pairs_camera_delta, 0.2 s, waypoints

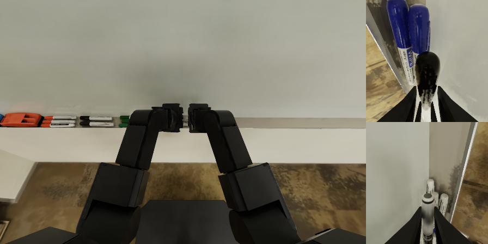R 46 -18 651, -10 -7 99, -1 100 7, 17. L -9 -20 656, 40 -6 91, -1 -100 -6, 30. Base. Camera 622, 0 -50 -87

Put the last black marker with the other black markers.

R: position x=+0 y=+0 z=+0 rotation rx=-0.2 ry=-0.7 rz=+0.1 grip=-14 | L: position x=+11 y=-1 z=+1 rotation rx=-0.2 ry=+1.0 rz=+0.1 grip=-19 | base forward=+0 left=+0 turn_left=+0.0
